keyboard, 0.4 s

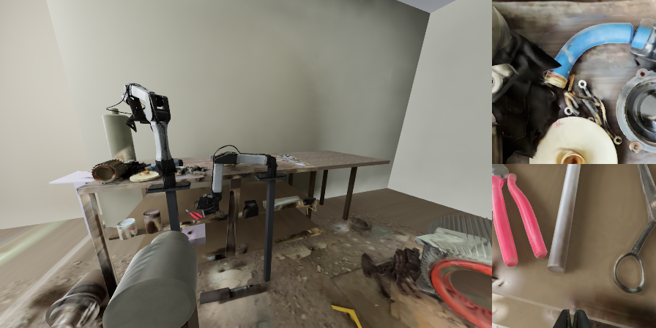R -270 563 922, -39 59 71, 86 -5 52, 3. L -665 -3 953, -15 87 47, 96 1 28, 98. Camera 676, 0 23 97, 100 0 0

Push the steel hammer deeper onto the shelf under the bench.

R> d17 r10 s5 i2 e1 l1
